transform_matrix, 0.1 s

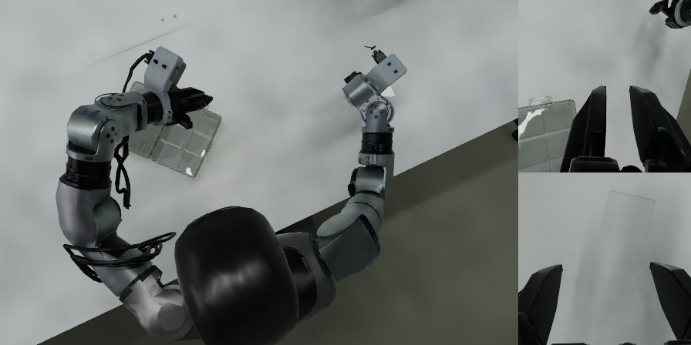R 264 -388 52, 18 -47 -86, -97 -24 -7, 64. L 330 -28 232, 11 -75 -65, -81 -45 39, 17. Camera 94 -35 846, 11 -5 -99, -39 -92 0
right matrix: 0.175 -0.967 0.183 0.264 -0.846 -0.243 -0.475 -0.388 0.504 -0.071 -0.861 0.052; gripper: 0.064
left matrix: 0.583 -0.805 0.108 0.330 -0.480 -0.449 -0.754 -0.028 0.655 0.388 -0.648 0.232; gripper: 0.017

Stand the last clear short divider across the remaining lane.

right matrix: 0.074 -0.992 0.106 0.263 -0.862 -0.117 -0.492 -0.408 0.501 -0.055 -0.864 0.055
left matrix: 0.583 -0.805 0.107 0.330 -0.481 -0.448 -0.753 -0.028 0.654 0.388 -0.649 0.232; gripper: 0.018
